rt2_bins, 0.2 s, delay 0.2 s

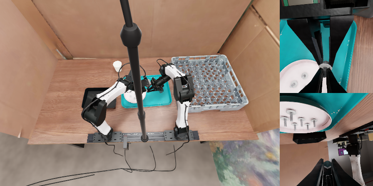R 311 -47 131, -32 78 -53, -94 -32 10, 10. L 304 -22 148, 20 -61 -77, -95 -32 0, 4. Camera -187 10 989, 49 0 -87, -2 -100 -2

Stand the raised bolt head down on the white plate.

0 128 128 128 128 128 128 188 128 127 129 128 128 128 255
